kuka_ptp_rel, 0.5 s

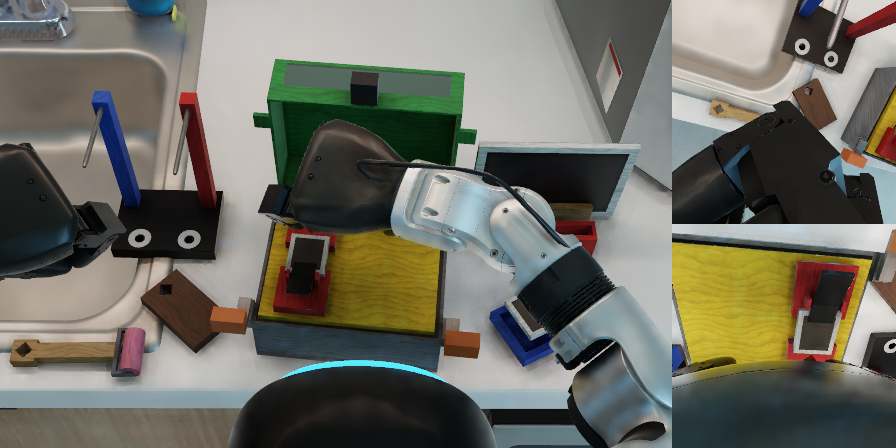R joints -64 -27 42 24 -51 -33 13, 370 23 97, 18 4 -98, 0 100 4, 64, tips -44 43 122, -44 116 117, -61 44 48. L joints -44 95 -44 14 23 -52 18, 295 232 149, 16 -13 -98, 33 -93 17, 0, tips 35 86 117, 35 91 113, 60 45 48. Camera -114 -2 757, 59 3 -81, 4 -100 -2

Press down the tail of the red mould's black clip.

R: PTP_REL {A1 -3.47, A2 3.09, A3 2.72, A4 6.23, A5 -3.75, A6 -3.79, A7 -6.39}
R: GRIP(70.7)
